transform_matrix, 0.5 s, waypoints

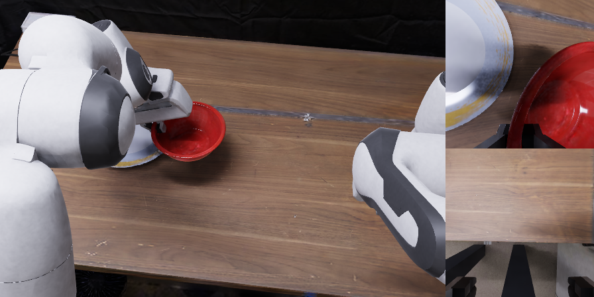R 324 -254 293, -4 -1 -100, 1 -100 1, 78. L 588 225 125, -1 -33 -94, 0 -94 33, 3. Camera -184 -5 1067, 61 7 -79, 11 -99 0
right matrix: 0.999 0.008 -0.036 0.324 0.008 -1.000 -0.009 -0.254 -0.036 0.008 -0.999 0.293; gripper: 0.078
left matrix: 1.000 0.002 -0.005 0.588 0.000 -0.943 -0.333 0.225 -0.006 0.333 -0.943 0.125; gripper: 0.003

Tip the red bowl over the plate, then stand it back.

left matrix: 1.000 -0.001 -0.003 0.632 -0.002 -0.944 -0.329 0.312 -0.003 0.329 -0.944 0.141; gripper: 0.000
